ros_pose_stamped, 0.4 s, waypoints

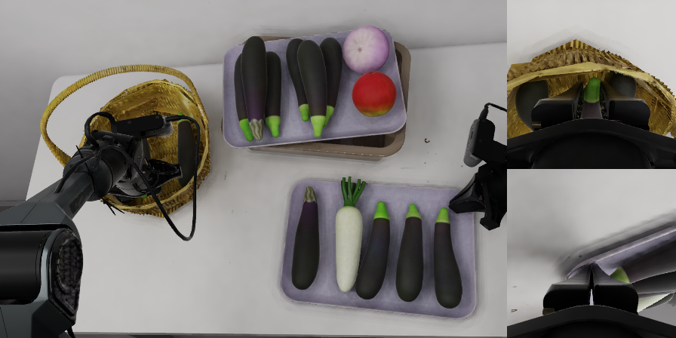R 322 -185 18, -5 61 -79, -90 31 30, 0. L 351 340 69, 20 19 -96, -23 96 14, 18. Camera 0 3 863, 42 16 -89, 3 -99 -17
right_pose: {position: {x: 0.3216, y: -0.1855, z: 0.0181}, orientation: {x: -0.514, y: 0.794, z: 0.286, w: 0.154}}
right_gripper: {position: 0.0000}
left_pose: {position: {x: 0.3513, y: 0.3397, z: 0.0689}, orientation: {x: -0.107, y: 0.985, z: 0.082, w: 0.109}}
left_gripper: {position: 0.0176}

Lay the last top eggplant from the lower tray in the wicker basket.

right_pose: {position: {x: 0.3214, y: -0.1855, z: 0.0182}, orientation: {x: -0.512, y: 0.796, z: 0.283, w: 0.154}}
left_pose: {position: {x: 0.3641, y: 0.3428, z: 0.0550}, orientation: {x: -0.108, y: 0.984, z: 0.079, w: 0.121}}
left_gripper: {position: 0.0000}
